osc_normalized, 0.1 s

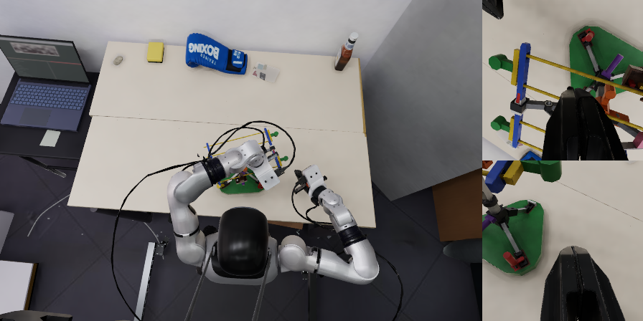R 275 -174 178, 70 51 -50, 60 -80 1, 0. L 263 -45 254, 10 -24 -97, -54 80 -26, 0. Camera -13 14 1079, 33 1 -94, 6 -100 1

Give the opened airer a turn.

[0.002, -0.003, -0.009, -0.001, 0.001, -0.020, 1.00, 0.011, -0.006, -0.011, 0.007, -0.011, -0.004, 1.00]
